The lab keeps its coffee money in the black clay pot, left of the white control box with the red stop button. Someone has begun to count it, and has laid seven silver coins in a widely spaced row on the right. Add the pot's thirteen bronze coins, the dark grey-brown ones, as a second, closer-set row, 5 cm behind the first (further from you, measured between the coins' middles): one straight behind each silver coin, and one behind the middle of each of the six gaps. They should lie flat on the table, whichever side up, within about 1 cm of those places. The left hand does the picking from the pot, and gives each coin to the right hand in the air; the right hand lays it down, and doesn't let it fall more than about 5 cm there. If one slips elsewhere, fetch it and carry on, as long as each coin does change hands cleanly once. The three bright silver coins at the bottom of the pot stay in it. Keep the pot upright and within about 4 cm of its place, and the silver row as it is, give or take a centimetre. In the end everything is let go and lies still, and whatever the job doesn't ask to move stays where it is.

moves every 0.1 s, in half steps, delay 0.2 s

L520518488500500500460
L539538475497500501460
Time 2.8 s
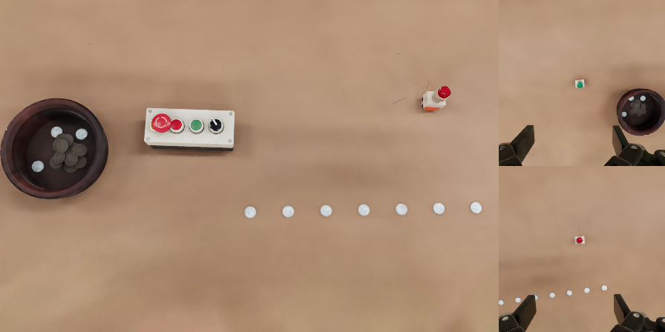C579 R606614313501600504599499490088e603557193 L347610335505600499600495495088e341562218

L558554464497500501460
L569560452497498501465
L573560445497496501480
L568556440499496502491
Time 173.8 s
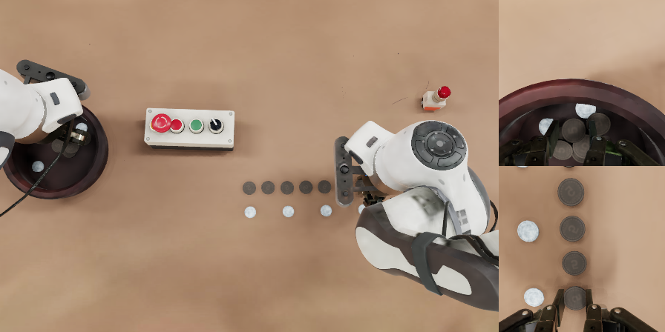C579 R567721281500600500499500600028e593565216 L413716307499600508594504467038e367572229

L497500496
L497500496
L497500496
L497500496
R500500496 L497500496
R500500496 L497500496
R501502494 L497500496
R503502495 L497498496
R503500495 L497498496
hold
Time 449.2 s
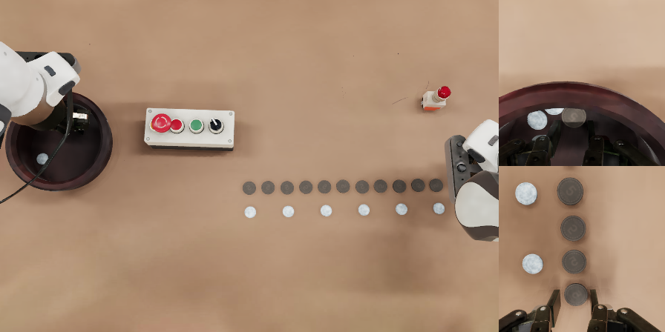C579 R618721282500600500499500600038e607563214 L414717311502600500600498498034e356576239

L500504504
L499504502
L498504499
L498504499
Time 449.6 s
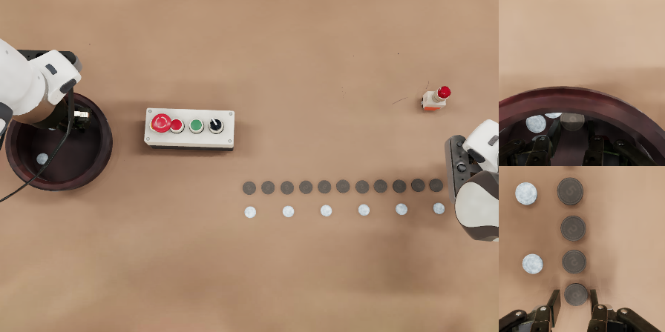C579 R618721282500600500499500600038e607563214 L414717312501600501600499498034e356576240

L498504499
L498504499
L498504499
L498504499
L498504499
L498504499
L498504499499500502466
L498504499499500502466
L498506499499500502466
L496506496499500502473
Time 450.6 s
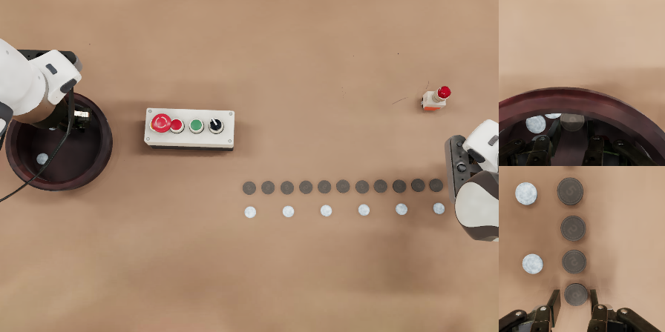C579 R618721282500600500499500600038e607563214 L414717313501600501600499497027e356577240

L496506496499500502473
L496506496499500502473
L496506496
L496506496
L496506496
L496506496
L496506496
L496506496
L496506496
L496506496
L496506496
L496506496
L496506496
L496496496
L496484496
L496472494
L496458491
L496454480
L496450469
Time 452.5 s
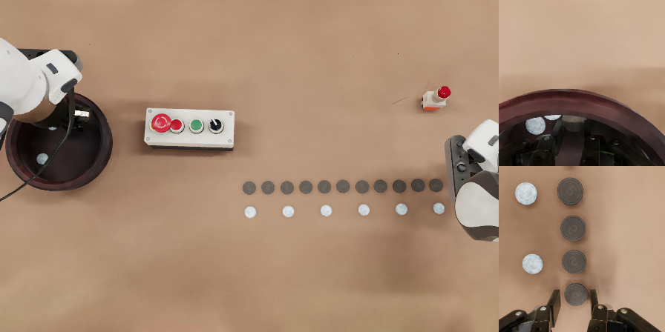C579 R618721282500600500499500600038e607563214 L414717313501600501600499497027e356577240

L496454455
L495460444
L491464446
L488474447
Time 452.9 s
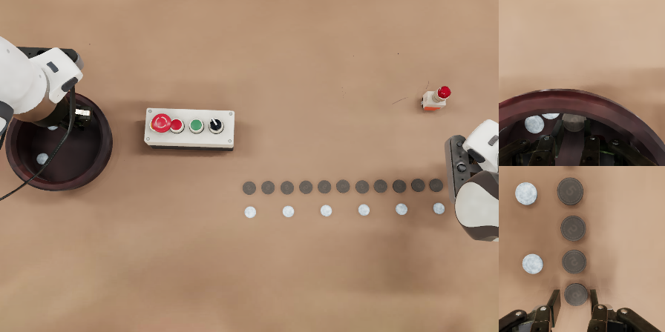C579 R618721282500600500499500600038e607563214 L416715312501600502600499497027e356576239

L488478456
L489482459
L491480464
L490480470
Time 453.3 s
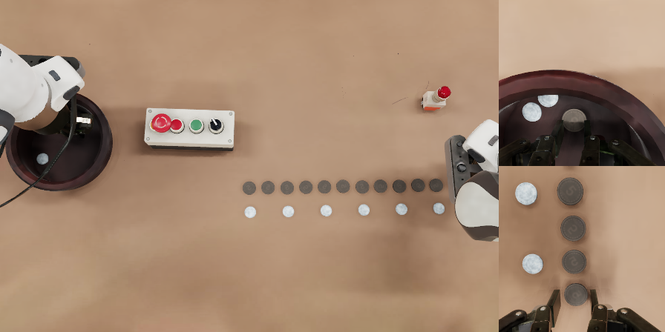C579 R618721282500600500499500600038e607563214 L415716308500600500600500497027e357575238

L492480476
L493480479
L492482480
L492484480
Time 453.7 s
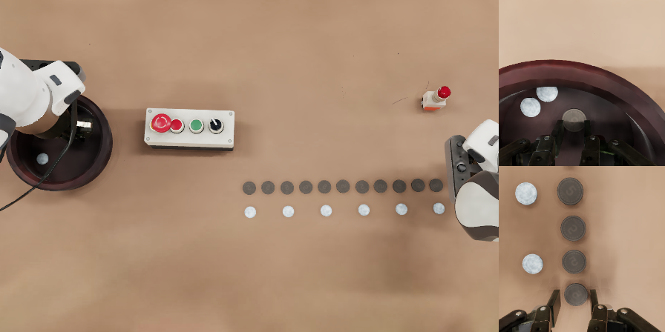C579 R618721282500600500499500600038e607563214 L415717307500600500600500497027e357575238

L492486480
L492486480
L492488480
L492488480
L492490480
L492490480
L492490480
L492490480
L492490480
L492490480
L492490480
L492490480
L492490480
L492490480
L492490480
L492490480
L492490480
L492490480
L492488480501500498514
L492488480501500498511
L492488480501500498511
L492488480501500498507
L491472482
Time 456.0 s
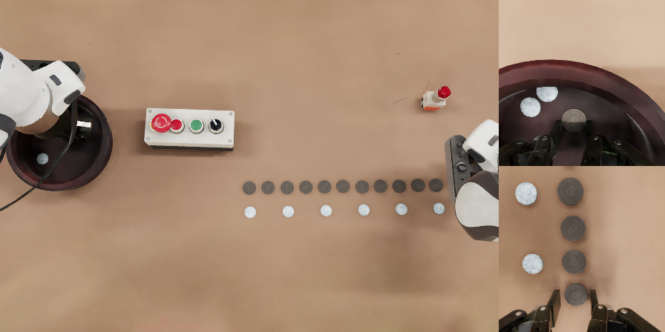C579 R618721282500600500499500600038e607563214 L415717307500600500600500497034e357575238

L490460484
L492450489500504500500
L497444496500508500500
L501444503498514499500
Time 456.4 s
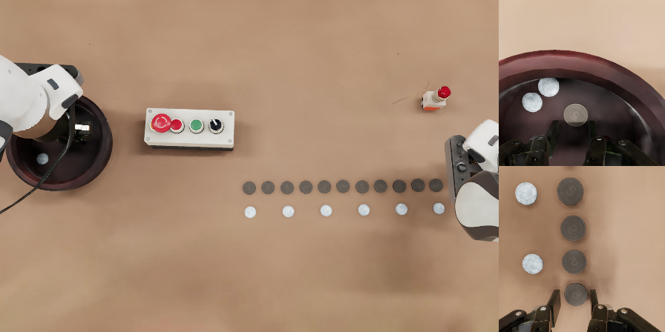C579 R618721282500600500499500600038e607563214 L415715306500600501600500496038e356573236

L501450507496518500500
L502460514494520499500
L504468522494520499500
L505480521494514499500
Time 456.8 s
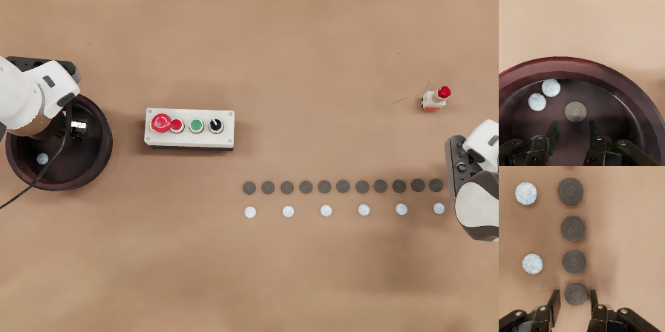C579 R618721282500600500499500600038e607563214 L415711307500600503600500491038e356571234

L506490514494510499500
L507500508492506498500
L508506506492504498500
L508510506492504498500
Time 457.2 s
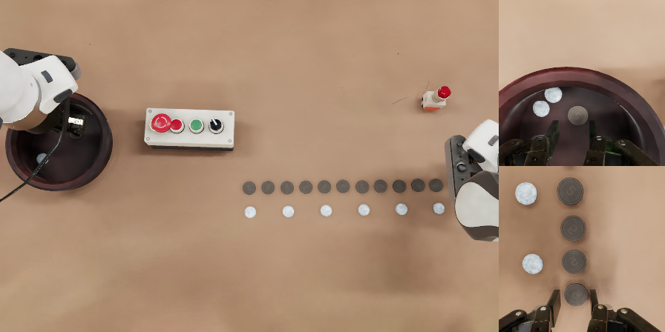C579 R618721282500600500499500600038e607563214 L415709309500600504599500485038e355571233

L509510509494504499500
L508508511495504497500
L509506513
L510506516
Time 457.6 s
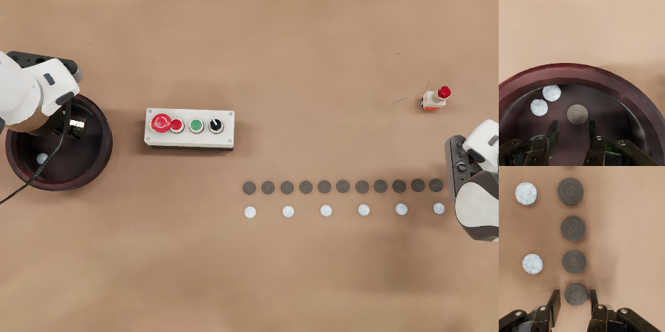C579 R618721282500600500499500600038e607563214 L415711308500600502599500485038e355572234

L510504516
L509504518
L509504518
L510502521
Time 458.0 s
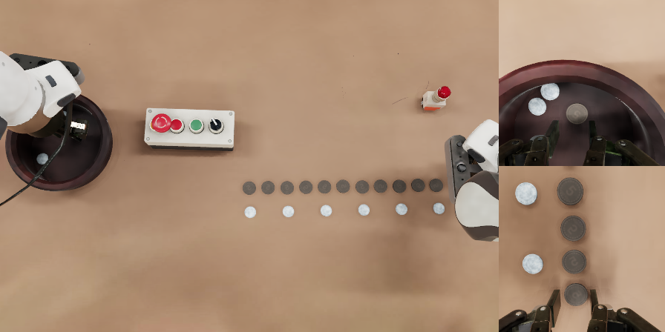C579 R618721282500600500499500600038e607563214 L415712307500600501599500485038e355572235

L510502521
L508500520
L508498520
L507498521
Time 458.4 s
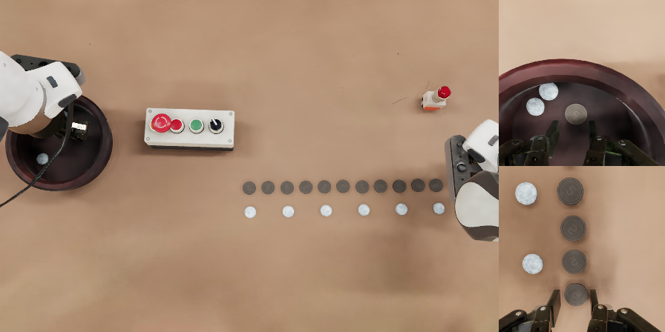C579 R618721282500600500499500600038e607563214 L415713307500600501599500485038e355573235

L507498521
L506498519
L504500511
hold
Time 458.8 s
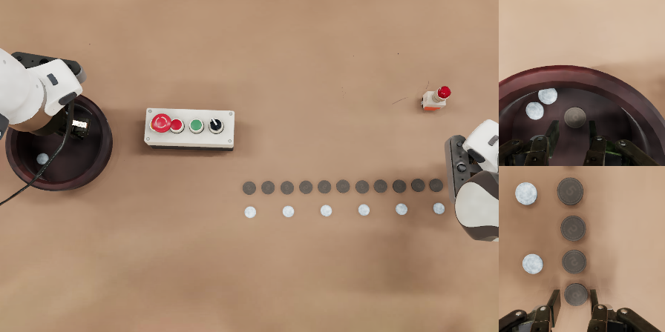C579 R618721282500600500499500600038e607563214 L415713309501600501599499484038e355573236

L502500496
L502498492
L502496492
L501494494
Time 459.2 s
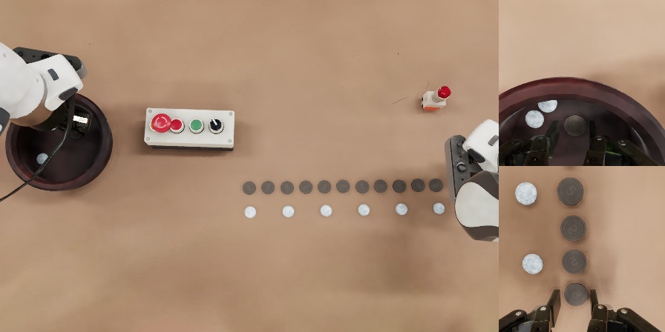C579 R618721282500600500499500600038e607563214 L416713310502600501599499483038e355574237

L498496495
L497496496
L496496498
L496496498
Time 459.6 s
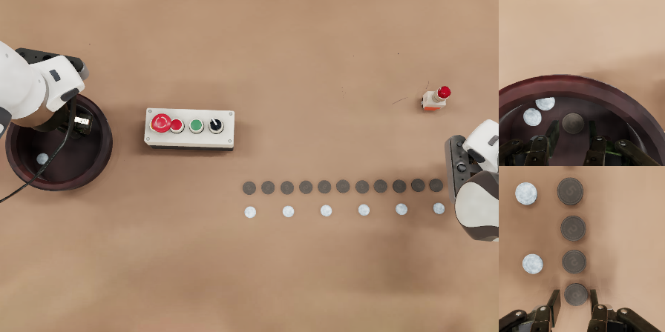C579 R618721282500600500499500600038e607563214 L416713310501600501598499483038e355574237

L499496497
L499496497
L499496497
L499496497
L499496497
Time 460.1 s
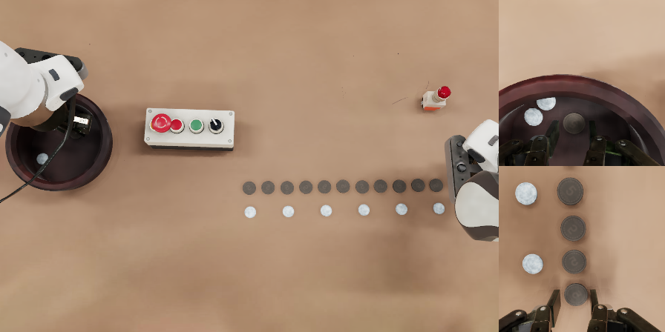C579 R618721282500600500499500600038e607563214 L416713310501600500599499483038e355574237

L497500496
L496504494
L496510494
L496512494
L496516494
L496518494
L498520495
L497520496
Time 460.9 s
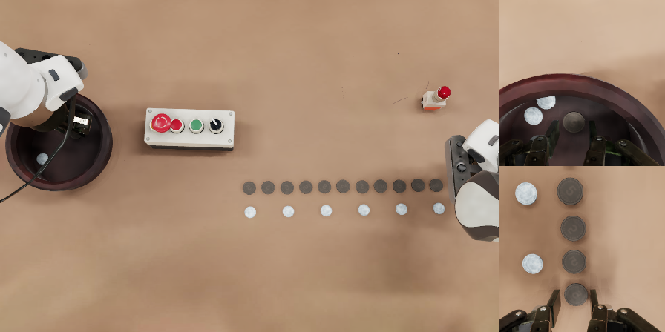C579 R618721282500600500499500600038e607563214 L416713309501600500599499483038e355574237

L498520499
L500522500
L500522500
L500524500
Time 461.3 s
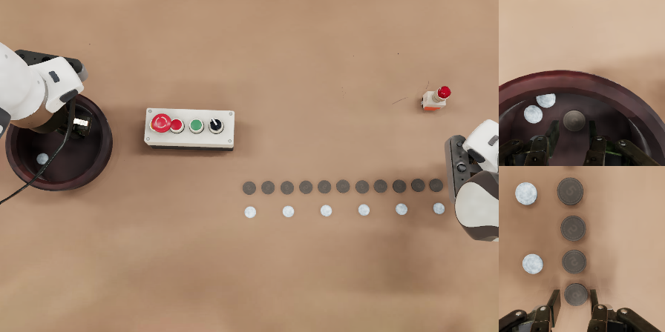C579 R618721282500600500499500600038e607563214 L416714309501600500599499483038e355574237

L499524502
L501524503
L501524503
L500524504
L500524504
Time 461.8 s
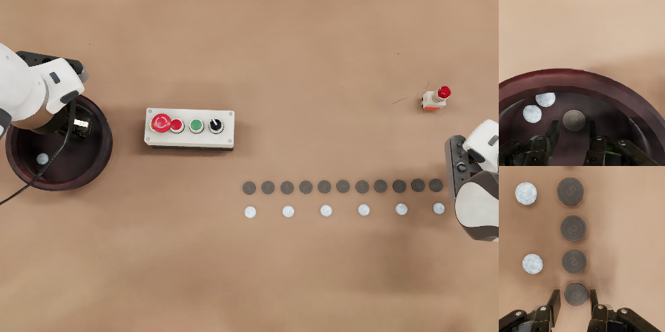C579 R618721282500600500499500600038e607563214 L415714308501600499599499483038e355574238

L502524505
L501524507
L501524507
L501522507
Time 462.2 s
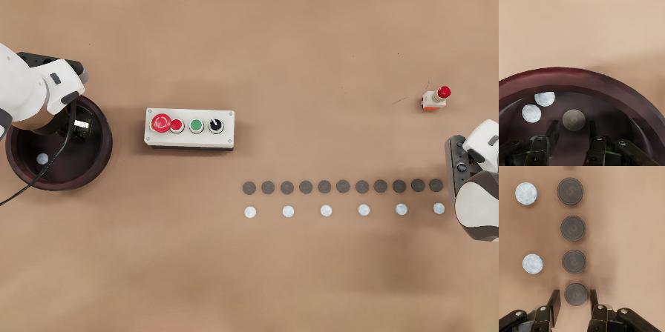C579 R618721282500600500499500600038e607563214 L415715308501600499599499483038e355575238

L501522507
L500520509
L500520509
L501518507
L502514505
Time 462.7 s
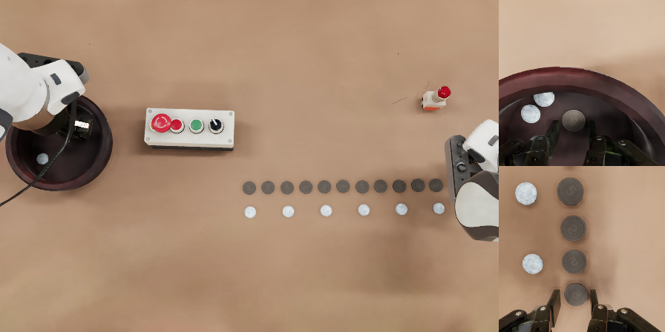C579 R618721282500600500499500600038e607563214 L415716308501600499599498483038e355575238

L501508503
L500500500500500500500
L500500500
hold
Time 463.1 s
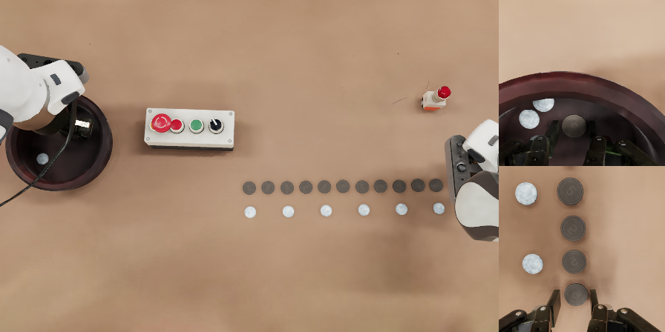C579 R618721282500600500499500600038e607563214 L415717309502600499599498484038e356576239

hold
L500500500500500500462
L500500500500500500462
L500500500500500500462
L504502497500500500474
L504502497500500500474
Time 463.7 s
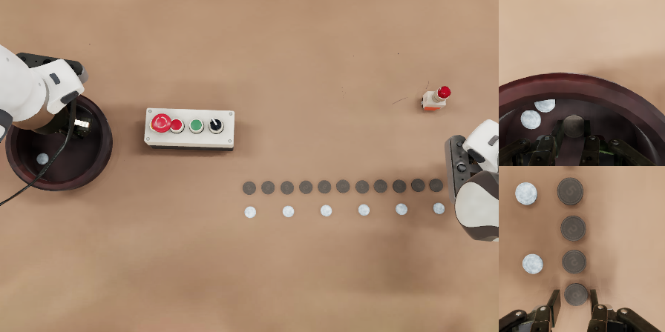C579 R618721282500600500499500600038e607563214 L415717309502600500599498484026e356576239

L504502497500500500474
L504502497
L504502497
L504502497
L504502497
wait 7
R500494500500500500512 L501498498
R500488500500500500512 L500492500
R500466500500500500512 L498468499500496500490
R500444500 L496444498500492500490
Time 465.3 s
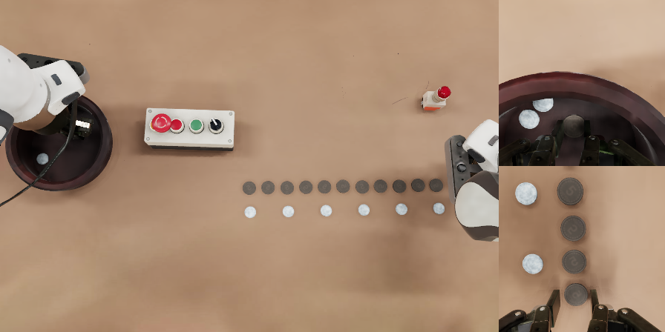C579 R618721282500600500499500600044e607563213 L416717309502600500599498483026e356576239

R500414500 L496422496499484502490
R500394500 L489400495499476502490
R494388499499500515500 L484388487498472504490
R487394498501500530500 L479384483498470504490
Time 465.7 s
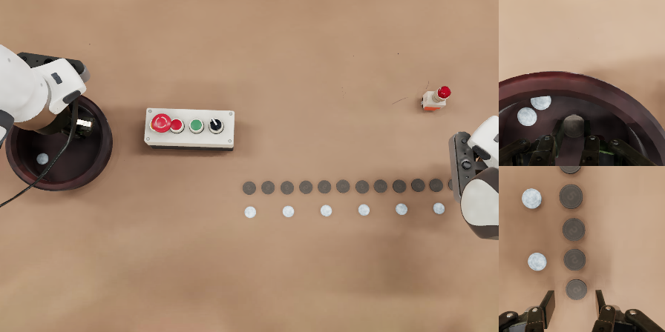C579 R617715282499600500500500600050e606561208 L417714309502600501599498487026e356574237

R468402502503498544500 L490382479497478487490
R453410508503496551500 L501382476497486470490
R431416512503496553500 L510384471497494456490
R411418516503496553500 L513388475500500451490
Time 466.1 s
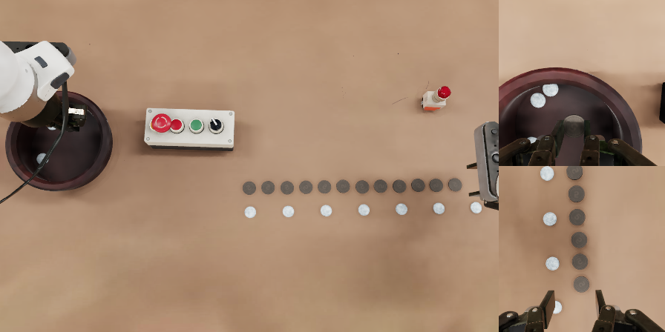C579 R613699280482598499501501600050e606557193 L420699308507600500600493500026e354568229

R403426519503496548500 L514404476503500454490
R401434520504496545500 L519418476505500460490
R405442520504498540500 L523430476505502464490
R408446519505498538500 L532436476505502464490
